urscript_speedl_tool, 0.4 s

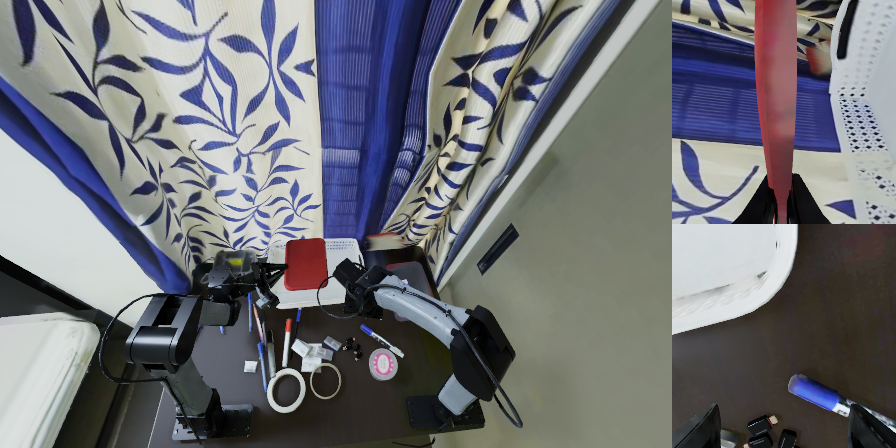R 79 800 310, 1 99 16, 99 2 -15, 64. L -165 739 417, 89 1 45, 0 100 -2, 9. Camera 901, 0 78 63, 100 0 0

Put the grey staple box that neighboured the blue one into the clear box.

speedl(in_tool([-0.191, -0.119, 0.036, -0.12, -0.08, 0.60]), a=5) # right
rq_move(87) # right
speedl(in_tool([0.000, 0.000, 0.000, 0.00, 0.00, 0.00]), a=5) # left
rq_move(255) # left
